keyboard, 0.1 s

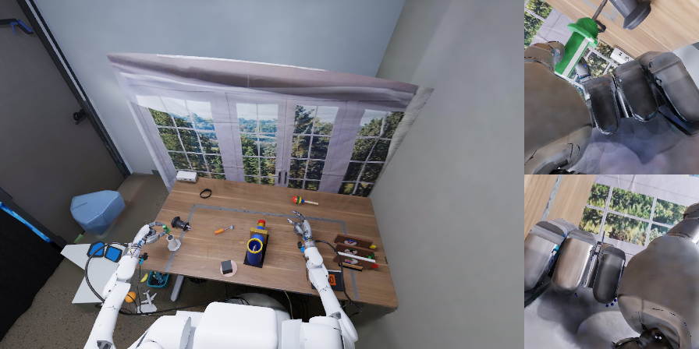R 204 1118 726, -87 -10 49, -40 -45 -80, 95, tips -59 -116 225, -58 -230 224, -17 -148 123, 4 -150 118, 19 -160 112. L -480 1078 618, 69 54 49, -63 12 77, 15, tips -64 149 221, -66 174 223, -34 144 124, -13 145 122, 3 152 113. Camera 1280, 3 72 69, 100 -4 0

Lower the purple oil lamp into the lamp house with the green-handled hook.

L> f13 x15
